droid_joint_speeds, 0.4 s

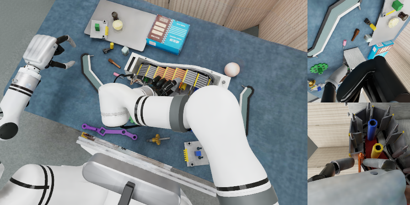R joints 115 -110 35 -67 67 82 130, 384 -18 169, 75 -65 5, 7 0 -100, 16, tips 3 100 117, -8 118 144, -14 81 85, -30 80 74, -46 82 66. L joints 9 -74 -27 -99 93 63 10, 346 369 187, 45 -56 -70, 88 15 45, 46, tips 10 90 130, 27 131 147, 22 86 74, 40 82 70, 57 84 62. Camera 138 -5 751, 24 8 -97, 33 -94 1

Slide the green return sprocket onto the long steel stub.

[0.08, 0.07, 0.09, -0.22, 0.06, 0.15, 0.17, 0.78, 0.000, 0.000, 0.000, 0.000, 0.000, 0.000, 0.000, 0.000, 0.000, 0.000, 0.000, 0.000, 0.000, 0.000, 0.000, -0.05, -0.04, 0.15, -0.09, 0.05, -0.12, 0.07, 0.66, -0.002, 0.009, -0.010, 0.001, -0.016, -0.003, 0.000, 0.000, 0.000, 0.000, 0.000, 0.000, 0.000, 0.000, 0.000]
